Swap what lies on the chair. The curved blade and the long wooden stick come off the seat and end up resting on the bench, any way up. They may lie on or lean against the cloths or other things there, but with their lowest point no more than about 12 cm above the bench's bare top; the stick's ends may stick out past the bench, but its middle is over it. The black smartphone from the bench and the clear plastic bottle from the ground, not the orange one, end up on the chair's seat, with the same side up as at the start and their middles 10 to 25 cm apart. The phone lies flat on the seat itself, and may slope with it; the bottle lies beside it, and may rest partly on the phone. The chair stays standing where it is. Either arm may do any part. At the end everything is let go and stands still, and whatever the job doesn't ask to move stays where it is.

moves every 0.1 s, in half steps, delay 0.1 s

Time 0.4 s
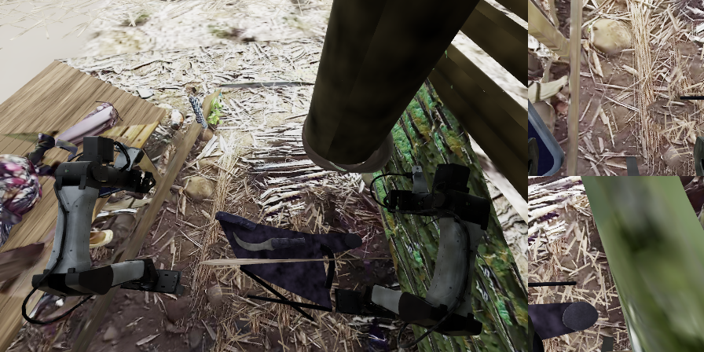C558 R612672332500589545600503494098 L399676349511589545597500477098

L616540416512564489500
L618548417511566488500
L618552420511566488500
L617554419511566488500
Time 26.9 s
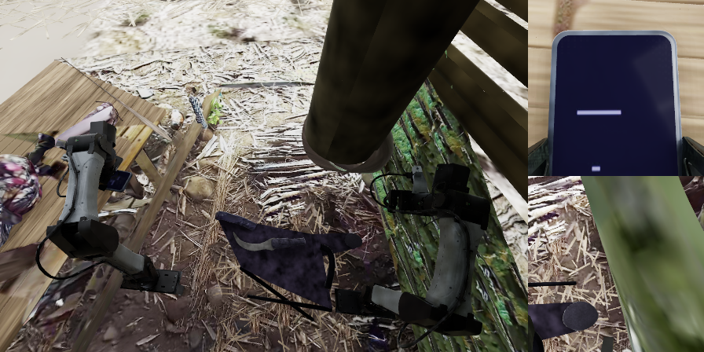C558 R612672332500589545600503494098 L361681357448585510517498599081

L506448502506500528490
L507454497507500540490
L505450496509498547490
L494450491512494547490
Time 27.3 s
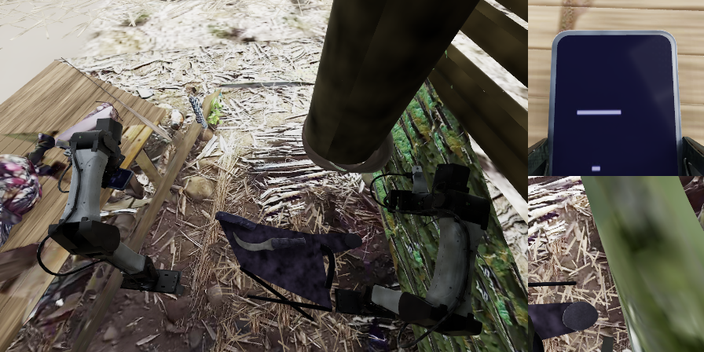C558 R612672332500589545600503494098 L364677357442581511520500598081

L488448492513492545490
L484456492513492535490
L484464494511494527490
L484470494508496520490
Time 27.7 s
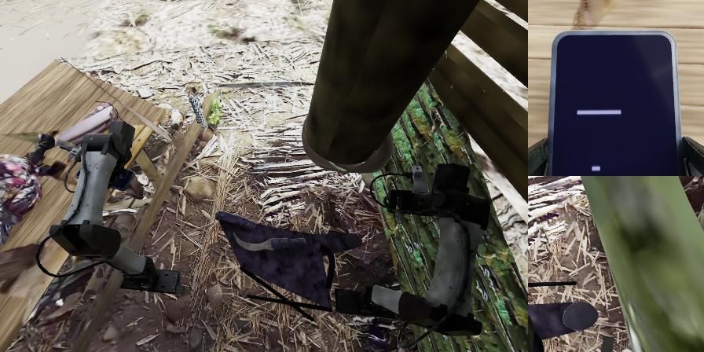C558 R612672332500589545600503494098 L365675357431572513519501598081

L488472497508496517490
L489472498507498514490
L489474498507498514490
L489476498507498512490
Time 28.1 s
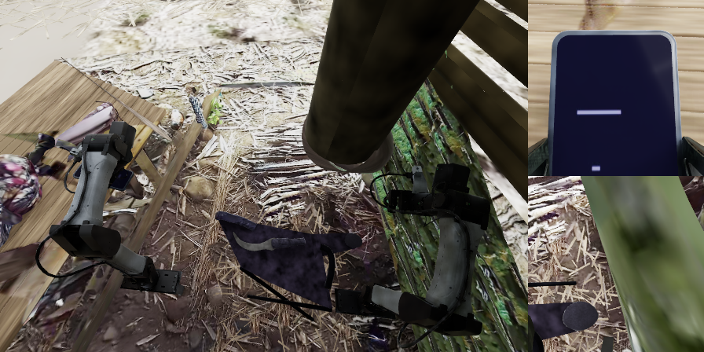C558 R612672332500589545600503494098 L364674356429569512518501598081

L493482500506498509490
L496490502504500505490
L498496503
hold
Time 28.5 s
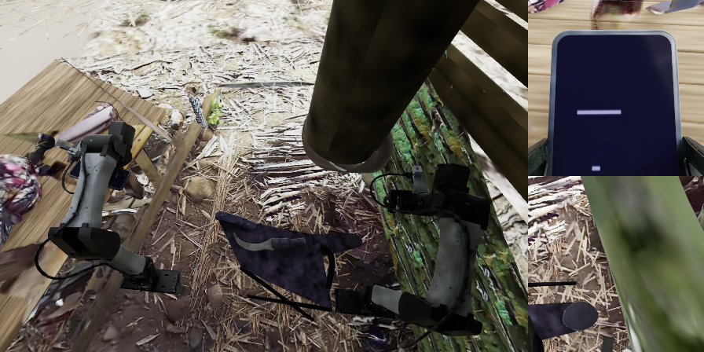C558 R612672332500589545600503494098 L363671356426565514517499599081

hold
hold
hold
L520502499498510496490
L538502497496522495490
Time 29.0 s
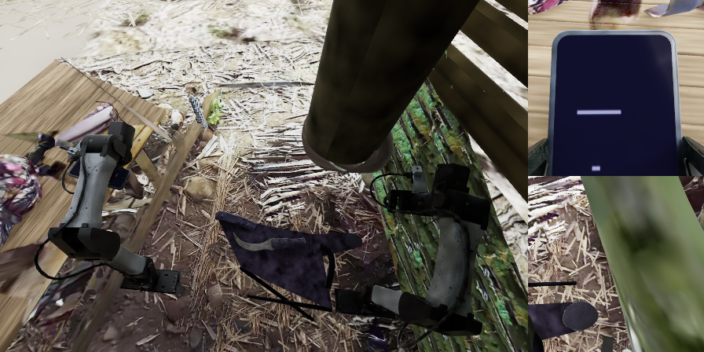C558 R612672332500589545600503494098 L363671356425565514517498599081

L573504496495542489490
L595506494493556486490
L617514494492568480490
L626524498488576478490
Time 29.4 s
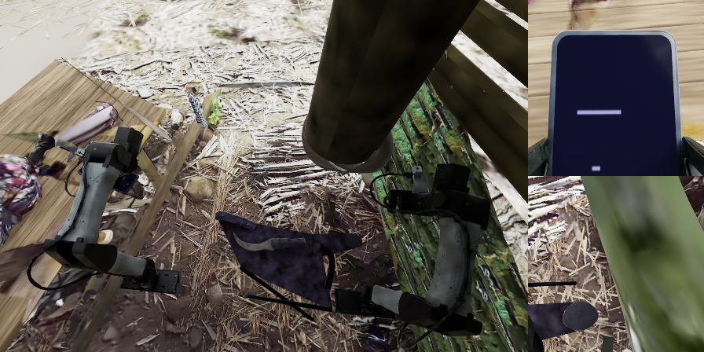C558 R612672332500589545600503494098 L374669354431566529537499593081

L634536498483580479490
L637540500482584481490
L643544499481586482490
L643544495481586482490
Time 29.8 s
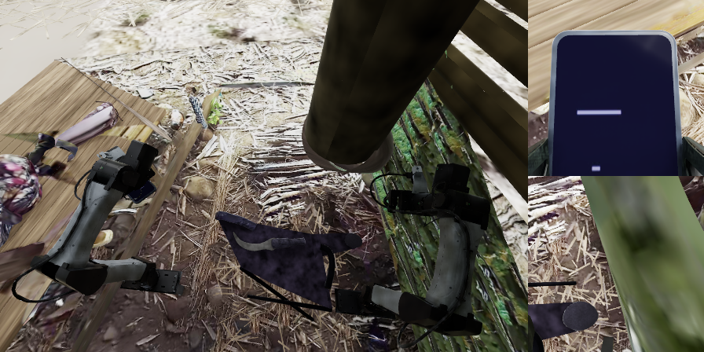C558 R612672332500589545600503494098 L393672351451573549571501570081

L646544490481586485490
L650544487483586486490
L655544481482586488490
L655544476483588489490
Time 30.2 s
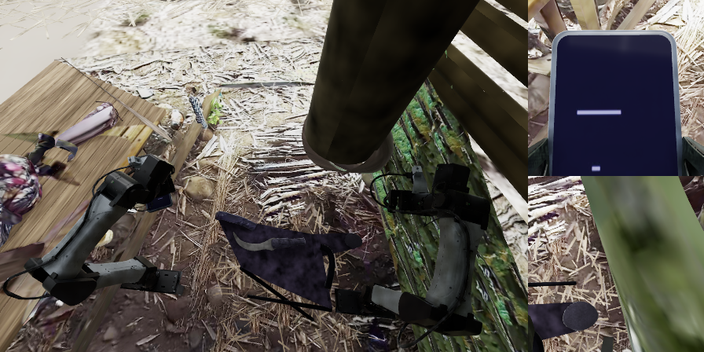C558 R612672332500589545600503494098 L413678347477579557594504533081

L659544467485588490490
L662546459485588490490
L666546450488588489490
L668546444489588491490
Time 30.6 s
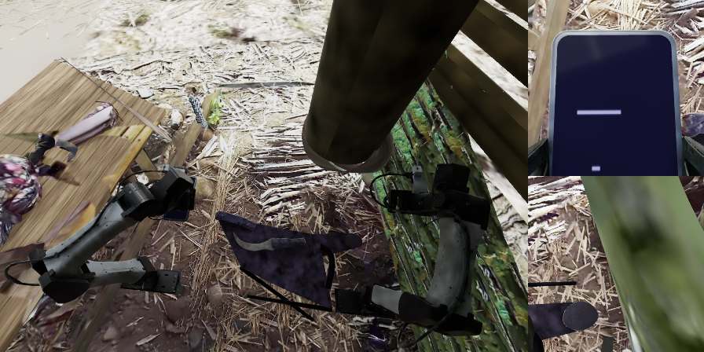C558 R612672332500589545600503494098 L433685341501583556599506489081

L673550435491588492490
L678552429490588493490
L679554420493588493490
L679552412494588491490
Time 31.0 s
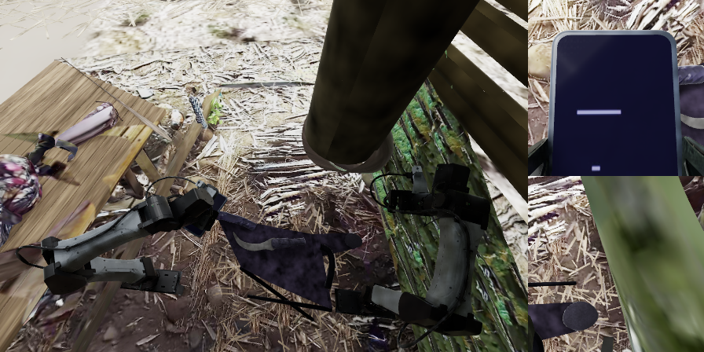C558 R612672332500589545600503494098 L455692330523585548585507447081

L677550404495586489490
L678548400494584487490
L677550397494584487490
L675550393494584484490
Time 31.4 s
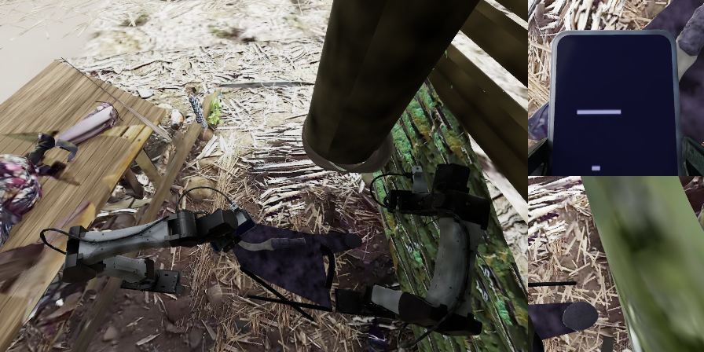C558 R612672332500589545600503494098 L478701316538586534555509417081

L673550392493586481490
L677544390493586478490
L680546396492586473490
L685548400488588468490
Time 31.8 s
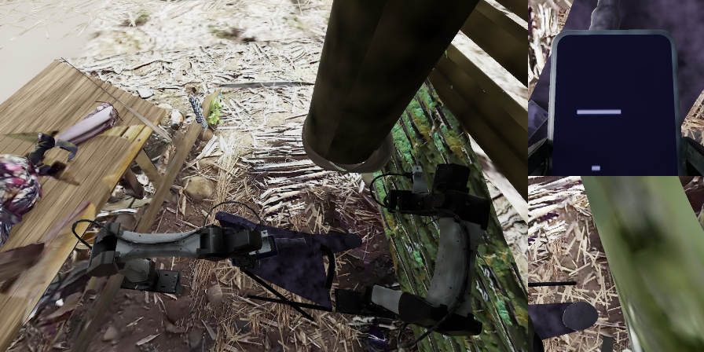C558 R612672332500589545600503494098 L498715302545587517519509402081

L669556416487582465490
L654560427486576464490
L621546441486558467490
L597528452485546468490
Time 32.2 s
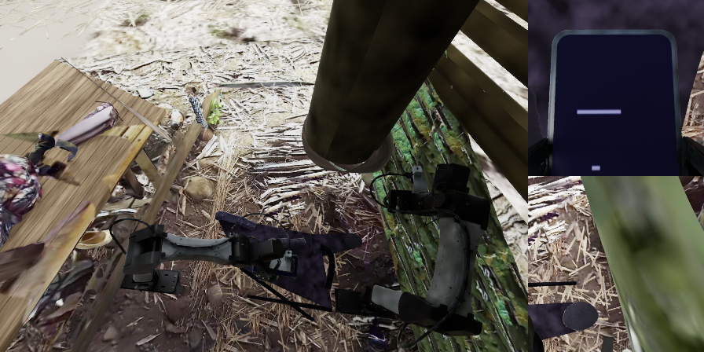C558 R612672332500589545600503494098 L517731294551586499486507401081

L575510459486532471490
L567506465486526474490
L559512470487520477490
L552522472487516479490
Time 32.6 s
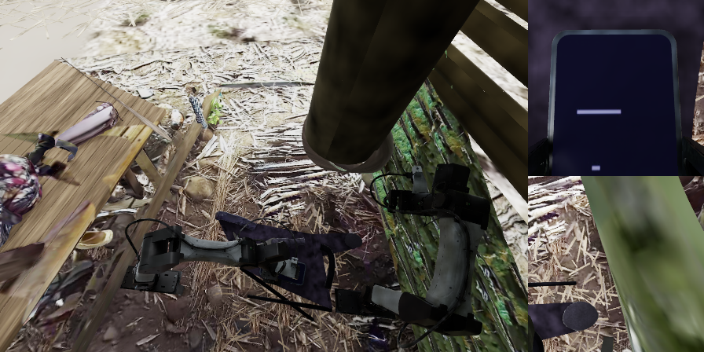C558 R612672332500589545600503494098 L523737291555583492476507403081

L545512472486514481490
L538500472485514483490
L532494473486514486490
L528498473486514488490
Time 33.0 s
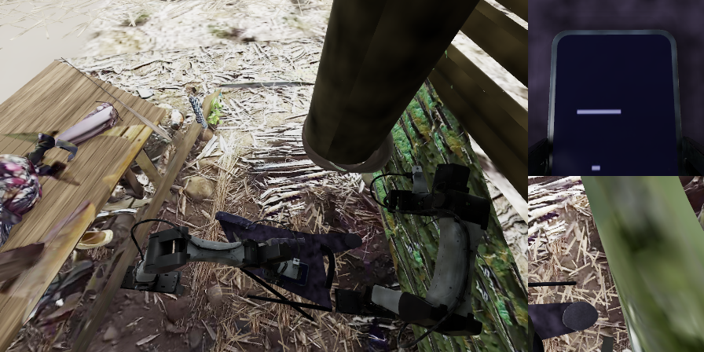C558 R612672332500589545600503494098 L526740291558581492475508404081

L526500472485512490490
L526498472485512490490
L524496475486512488514
L517496478488510492514
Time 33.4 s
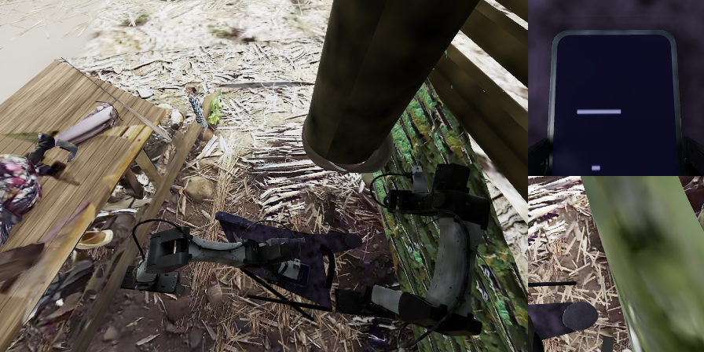C558 R612672332500589545600503494098 L527740291559580489473507404081

L511496483492508494513
L501502488494504501500
L492510494497502505500
L487514498498500506500
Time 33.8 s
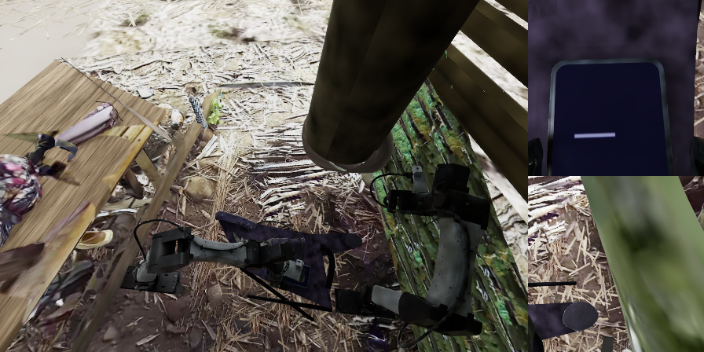C558 R612672332500589545600503494098 L531738288563576484470505405093

L487514501500500507500
L487512501500498507500
L489512502500498507500
L489510502
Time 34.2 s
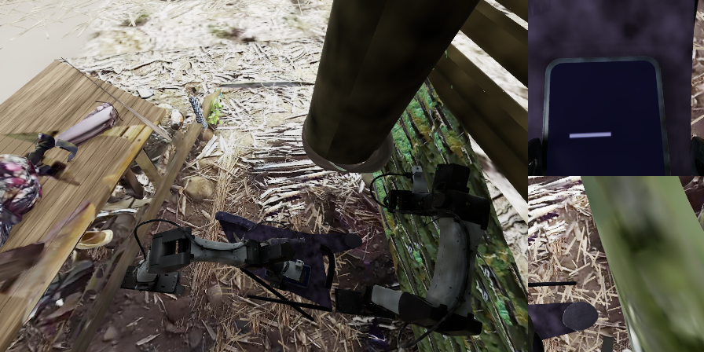C558 R612672332500589545600503494098 L530738288562576483469504405093

L492508502
L492508502
L492508502
L493508503
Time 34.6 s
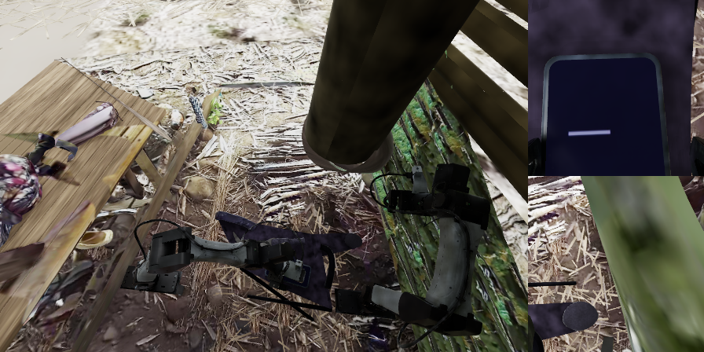C558 R612672332500589545600503494098 L530739288562577483469504405093

L494506501
L497504501
L497504501
hold
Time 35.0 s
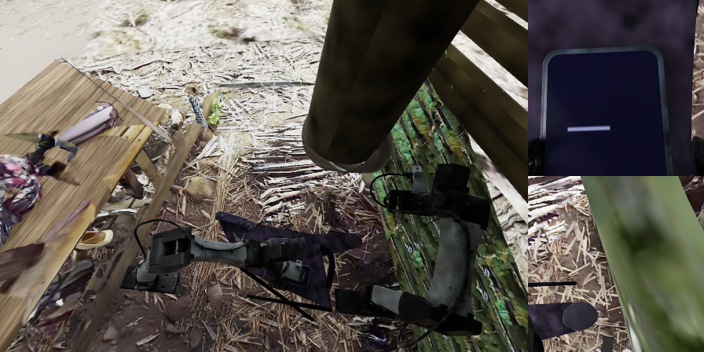C558 R612672332500589545600503494098 L529739288561578484470504405093

L497482501
L494460501
L489432505
L490402508499498494500
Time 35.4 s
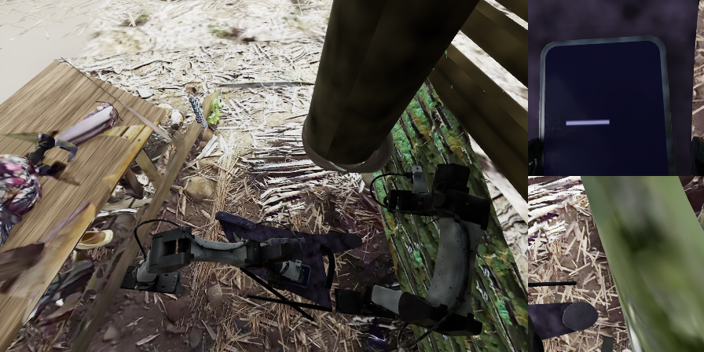C558 R612672332500589545600503494098 L528740288558579484470503405093

L487378520499494487505
L485366533501490481505
L478386555501484477500
L467416567498478477500
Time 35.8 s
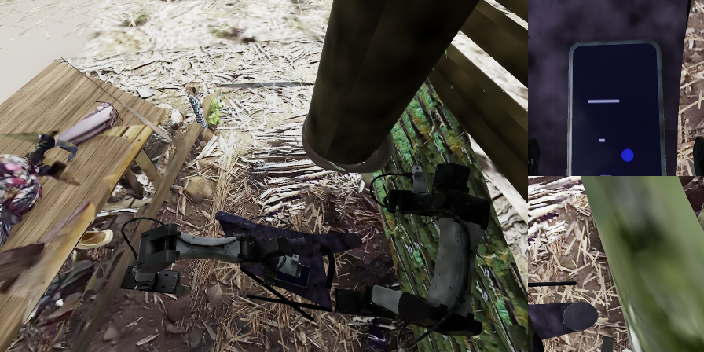C558 R612672332500589545600503494098 L524729292559579486473503404097

L458450573499474480500
L463460577499474476500
L472454578503474471500
L477442581503472466500
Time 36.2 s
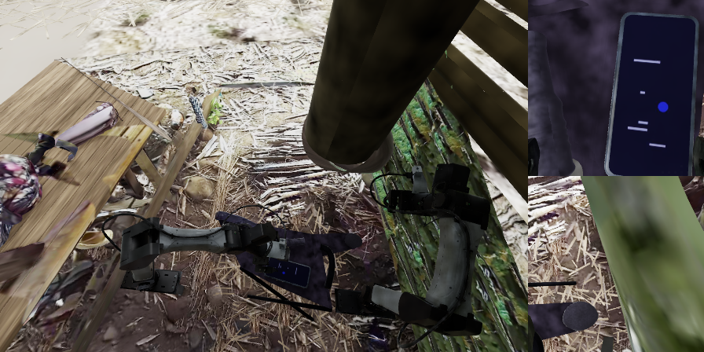C558 R612672332500589545600503494098 L514727303562578492486502401097

L486436575504474465500
L491436568506478466500
L504442544507486471500
L512446525507492476500
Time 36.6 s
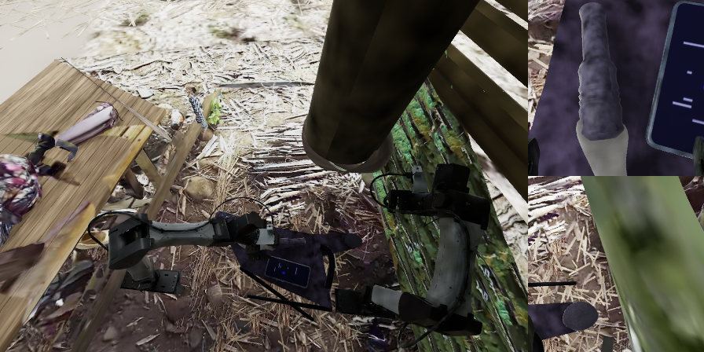C558 R612672332500589545600503494098 L508726313568573501499502400097

L519448511506496480500
L516450508505498482500
L514452507507498483500
L514452507507498483500
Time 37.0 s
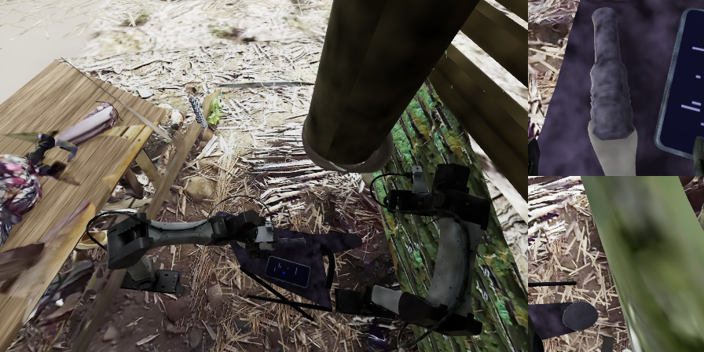C558 R612672332500589545600503494098 L508725315570572502501502400097

L513458506506498484500
L508474506504498491500
L503492502
hold
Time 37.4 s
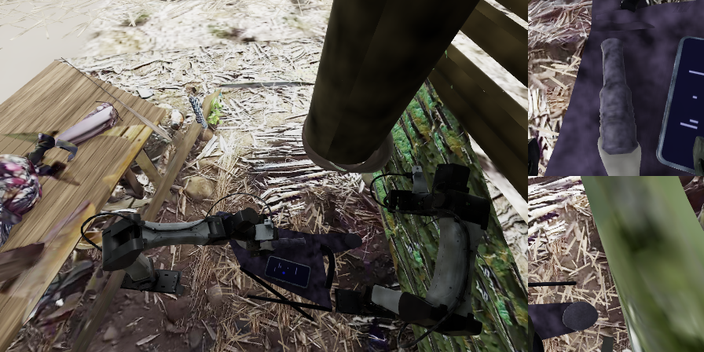C558 R612672332500589545600503494098 L510719316575566504501504400097

L498506499
L498506499
L498504499
hold
hold
hold
L498504499
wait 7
L516518501501498503466
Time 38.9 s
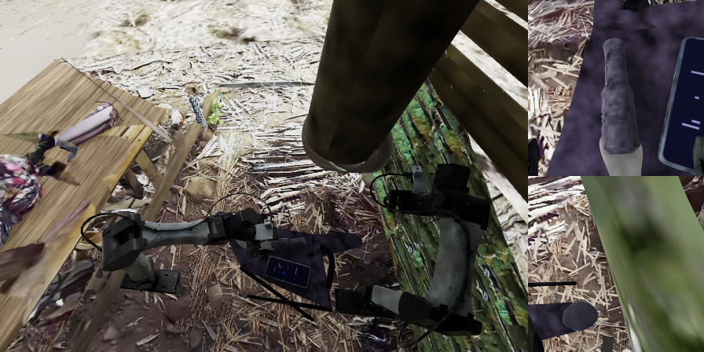C558 R612672332500589545600503494098 L510719316575566505502505400097

L535532502498498506466
L550550507499494509481
L565550510500494507500
L554544509502494501500
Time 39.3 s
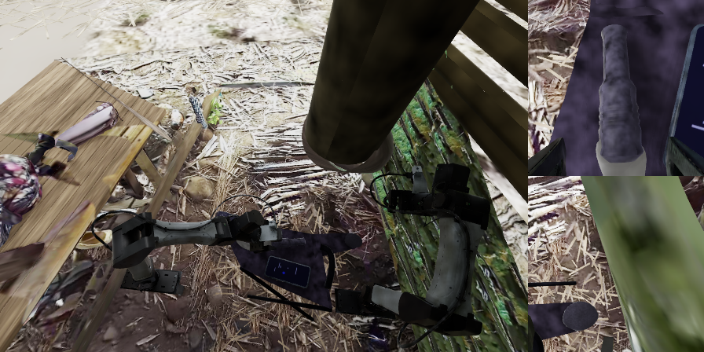C558 R612672332500589545600503494098 L513726316571571505503504400064

L541540511502494497500
L528540509502496494500
L523544508503498492500
L517532504502498494500
